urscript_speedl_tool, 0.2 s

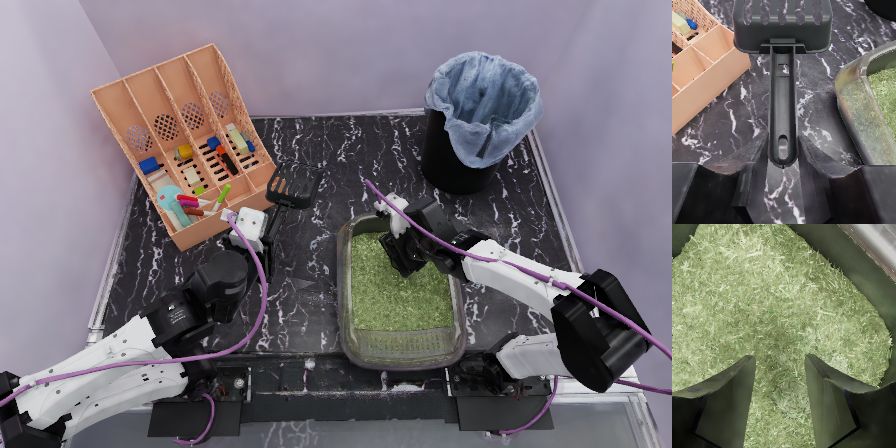R 124 877 440, -40 78 48, 75 -2 67, 44. L -149 732 398, 29 27 92, 95 2 -30, 21. Camera 952, -2 86 51, 100 2 0

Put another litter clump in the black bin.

speedl(in_tool([-0.009, -0.001, 0.008, 0.01, -0.03, 0.00]), a=5) # right
rq_move(127) # right
speedl(in_tool([0.000, 0.000, 0.000, 0.00, 0.00, 0.00]), a=5) # left
rq_move(255) # left
